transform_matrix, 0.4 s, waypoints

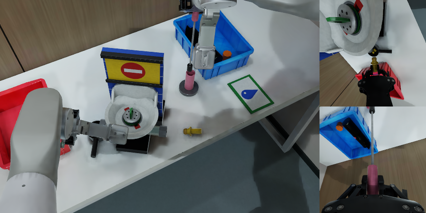R 676 -123 312, 59 -27 -77, 42 91 0, 17. L 640 242 87, 43 -18 -88, -73 51 -46, 16. Camera 151 252 830, 50 -26 -83, -46 -89 0
right matrix: -0.694 0.419 0.586 0.676 0.322 0.908 -0.268 -0.123 -0.644 0.002 -0.765 0.312; gripper: 0.017
left matrix: -0.531 -0.728 0.433 0.640 -0.843 0.507 -0.180 0.242 -0.088 -0.461 -0.883 0.087; gripper: 0.016

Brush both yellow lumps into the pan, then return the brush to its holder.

right matrix: -0.677 0.435 0.593 0.669 0.336 0.900 -0.277 -0.125 -0.655 0.012 -0.756 0.293; gripper: 0.000
left matrix: -0.530 -0.729 0.433 0.640 -0.843 0.506 -0.180 0.242 -0.088 -0.461 -0.883 0.087; gripper: 0.000
